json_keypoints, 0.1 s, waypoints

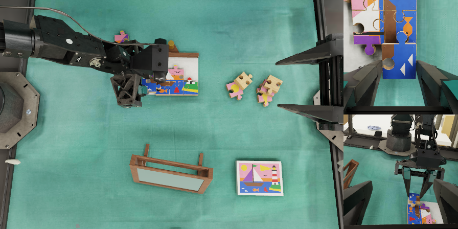R -3 -177 269, -2 100 -5, 99 3 16, 65. L 68 78 42, 0 -38 -92, -100 0 0, 35. Camera -133 8 664, 19 1 -98, 1 -100 0
{"right": {"points": [-0.3, -296.7, 274.3, -44.3, -177.9, 262.0, 39.1, -175.7, 275.7]}, "left": {"points": [68.4, 123.7, 152.5, 40.7, 77.7, 41.8, 95.5, 77.8, 41.6]}}

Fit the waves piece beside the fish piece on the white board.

{"right": {"points": [-0.3, -296.5, 274.1, -44.3, -177.8, 261.8, 39.2, -175.6, 275.4]}, "left": {"points": [66.5, 124.8, 149.1, 44.9, 79.5, 38.0, 88.2, 80.0, 37.9]}}
